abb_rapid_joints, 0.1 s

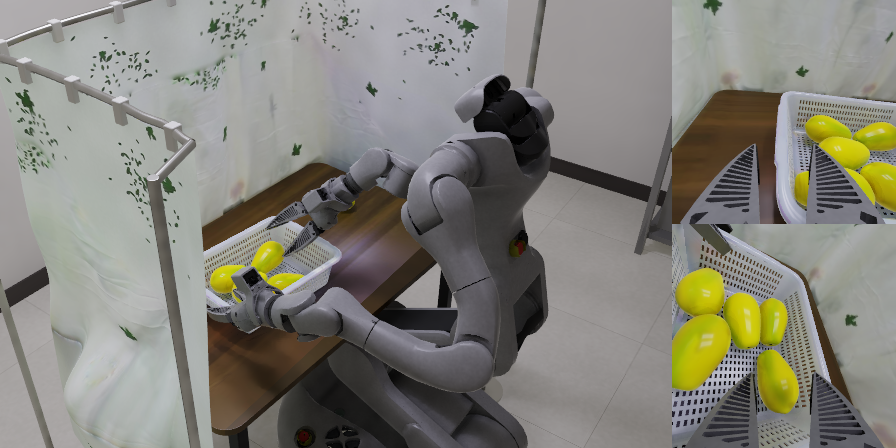R joints -62 -17 -49 -134 -69 -60 68, 480 80 106, 60 43 -67, 79 -24 56, 73. L joints 117 18 -37 -141 -37 42 -19, 431 343 103, 86 -20 -47, -16 -98 13, 69. Camera -551 1284 1235, 48 -67 -56, -81 -58 0
T_ROB_R: MoveAbsJ [-62.1,-17.0,-49.2,-133.7,-68.8,-60.4,68.2], vmax, fine, tool0;
T_ROB_R: g_MoveTo 73.3;
T_ROB_L: MoveAbsJ [117.1,17.5,-36.9,-141.4,-36.5,42.1,-18.8], vmax, fine, tool0;
T_ROB_L: g_MoveTo 69.2;

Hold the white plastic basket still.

T_ROB_R: MoveAbsJ [-57.2,-16.1,-50.0,-127.4,-67.4,-58.3,71.1], vmax, fine, tool0;
T_ROB_R: g_MoveTo 73.0;
T_ROB_L: MoveAbsJ [116.8,17.8,-37.2,-141.4,-36.8,42.9,-18.7], vmax, fine, tool0;
T_ROB_L: g_MoveTo 56.6;
